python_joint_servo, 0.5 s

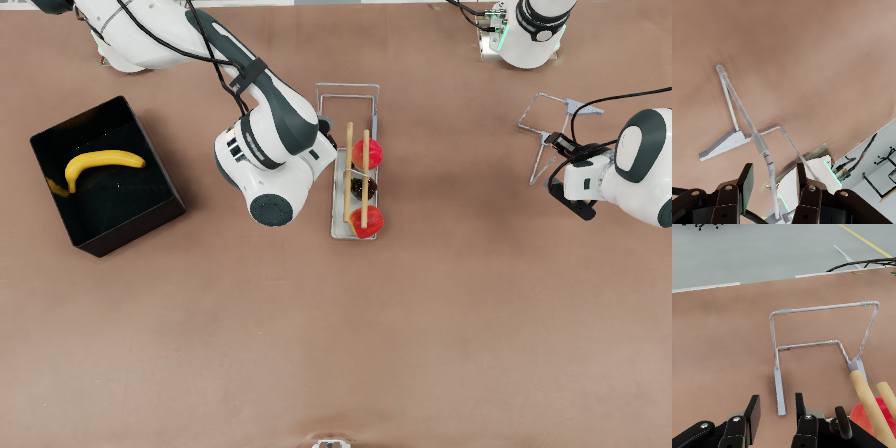R joints 31 44 12 -82 30 90 -139, 323 -32 142, -78 13 -61, 16 99 1, 34. L joints 3 18 -3 -120 -5 93 35, 360 506 142, -71 -12 -70, -34 -81 48, 40. Camera 869 35 1044, -34 -1 -94, 0 100 -1
right.servo_j([0.543, 0.775, 0.206, -1.429, 0.525, 1.569, -2.420])
right.gripper.move(0.034)
left.servo_j([0.052, 0.318, -0.046, -2.091, -0.092, 1.626, 0.617])
left.gripper.move(0.040)

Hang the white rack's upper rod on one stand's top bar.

right.servo_j([0.717, 0.423, 0.152, -1.761, 0.304, 2.165, -2.363])
